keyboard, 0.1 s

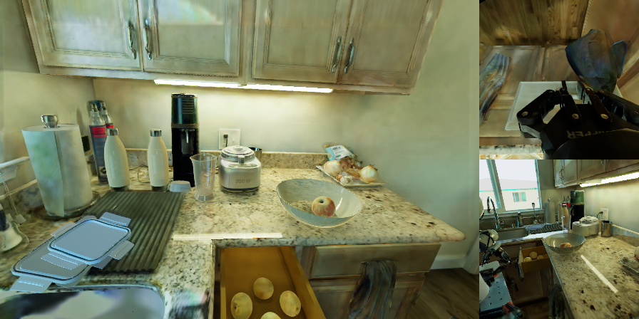R 128 564 201, -4 84 54, -100 0 -8, 22. Camera 439, 2 32 95, 100 -5 0

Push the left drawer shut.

> a1 w12
